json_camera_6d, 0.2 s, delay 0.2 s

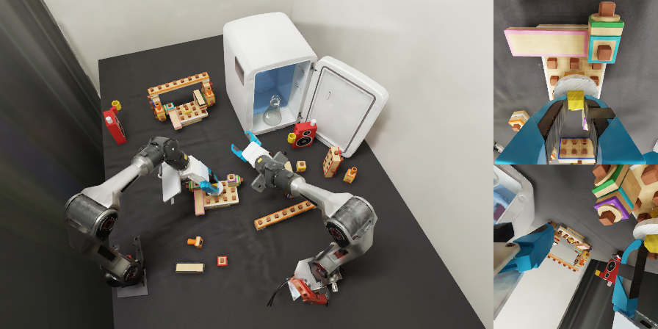R -20 -88 1092, -32 -33 89, -66 75 5, 55. L -115 76 1046, 33 44 84, -16 -85 51, 19. Camera 1030, 1 -51 -86
{"right": {"position": [-0.020, -0.088, 1.092], "rotation": [0.680, 0.573, 0.458, -0.661, 0.749, 0.046], "gripper": 0.055}, "left": {"position": [-0.115, 0.076, 1.046], "rotation": [-0.931, 0.299, 0.208, -0.158, -0.846, 0.508], "gripper": 0.019}}

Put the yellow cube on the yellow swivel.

{"right": {"position": [-0.020, -0.088, 1.092], "rotation": [0.681, 0.572, 0.457, -0.660, 0.750, 0.046], "gripper": 0.055}, "left": {"position": [-0.115, 0.079, 1.046], "rotation": [-0.936, 0.286, 0.208, -0.147, -0.850, 0.505], "gripper": 0.000}}
